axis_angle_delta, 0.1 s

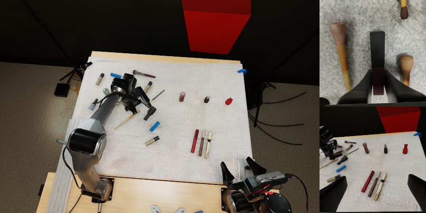R 135 -234 231, 86 29 -42, 25 -96 -16, 100. L 397 220 11, 0 1 -100, -80 -60 0, 17. Camera 80 47 904, 35 2 -94, 8 -100 1

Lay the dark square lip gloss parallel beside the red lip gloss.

right position: 0.0 0.0 0.0
left position: 0.4 0.0 0.8; rotation: 0.00 -0.92 -0.39 1.0; gripper: 0.0
